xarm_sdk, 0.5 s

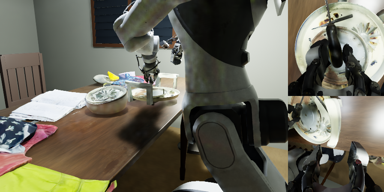R 312 -492 192, 20 36 -91, -7 -92 -38, 56. L 368 -295 111, 20 -55 -81, -94 -35 0, 26. Camera -191 800 332, 47 -85 -25, -87 -49 0
right.set_servo_cartesian([312.3, -491.6, 192.4, -157.6, -9.1, -7.8])
right.set_gripper_position(398)
left.set_servo_cartesian([367.7, -295.2, 110.7, -180.0, -35.7, -69.6])
left.set_gripper_position(183)

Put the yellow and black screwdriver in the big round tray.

right.set_servo_cartesian([312.1, -491.6, 192.2, -157.6, -9.0, -7.8])
right.set_gripper_position(393)
left.set_servo_cartesian([366.6, -294.6, 75.8, -180.1, -35.6, -69.5])
left.set_gripper_position(0)
